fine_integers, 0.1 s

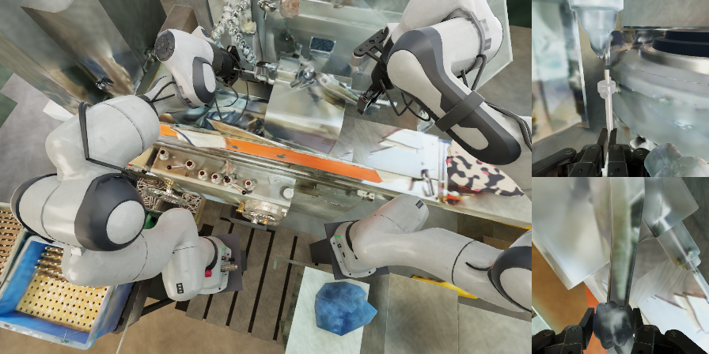R 358 -285 461, 1 2 -100, 59 -81 -1, 44. L 613 88 386, 49 -45 -75, 73 -27 63, 5. Camera -44 52 1059, 33 -2 -94, -10 -99 -2
35841,-28493,46054,-29708,-9685,-185,4388,61279,8831,38597,20541,12982,2344,545

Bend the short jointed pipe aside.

35916,-29397,45738,-29843,-9558,28,374,62395,8751,38029,20480,12869,2447,29
